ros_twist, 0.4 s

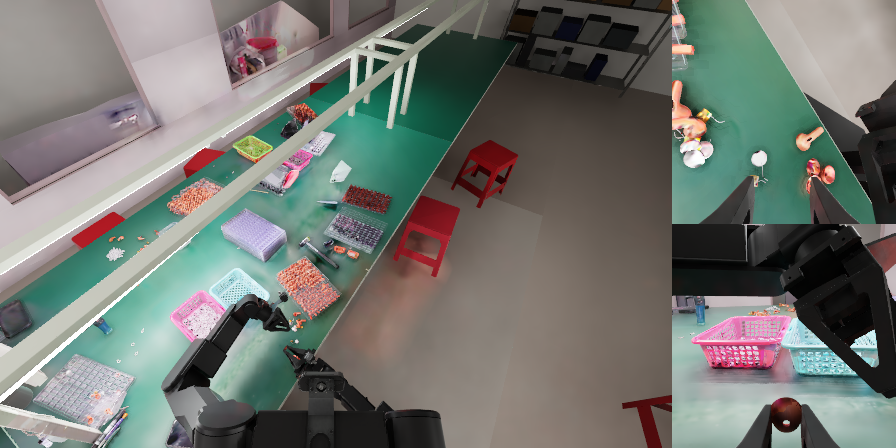R 310 142 93, 51 84 17, 85 -52 -3, 14. L 398 153 92, -20 -73 -65, -80 -26 54, 27. Camera -76 -22 1215, 66 -1 -75, 1 -100 1

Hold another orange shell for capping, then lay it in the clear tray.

right_twist: {linear: {x: -0.027, y: 0.006, z: -0.002}, angular: {x: 0.00, y: 0.00, z: 0.00}}
right_gripper: {position: 0.010}
left_twist: {linear: {x: 0.023, y: -0.015, z: -0.020}, angular: {x: 0.47, y: -0.66, z: -0.81}}
left_gripper: {position: 0.027}
